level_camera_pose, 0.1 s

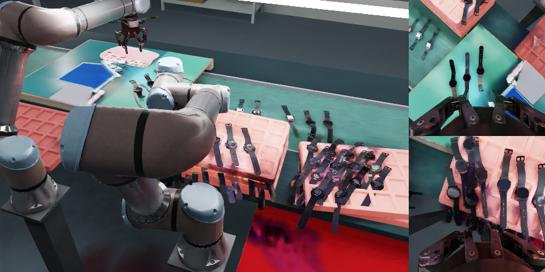R -99 769 935, 0 100 -2, 100 0 0, 40. L -325 681 1536, 0 100 0, -93 0 -38, 60. Camera 940, 0 61 79, 100 0 0
R475692484500600498600500500040 L419670634500600500407500462060

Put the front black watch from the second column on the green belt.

R471692482500600500600500501040
